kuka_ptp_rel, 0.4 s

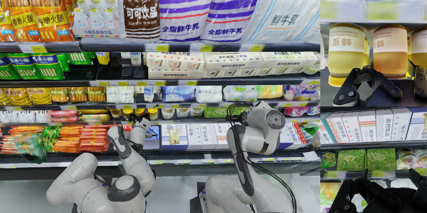R joints -4 -63 -6 -161 -4 127 -9, 350 -425 605, 48 -1 -88, -3 100 -2, 87. L joints 59 -63 -113 -157 -23 207 -65, 485 135 376, 91 9 -40, -10 99 -1, 69. Camera -134 -28 1462, 52 2 -85, 7 -100 2

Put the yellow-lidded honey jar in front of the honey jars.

L: PTP_REL {A1 0.19, A2 0.03, A3 -0.14, A4 0.05, A5 -0.21, A6 0.13, A7 0.29}
L: GRIP(29.1)
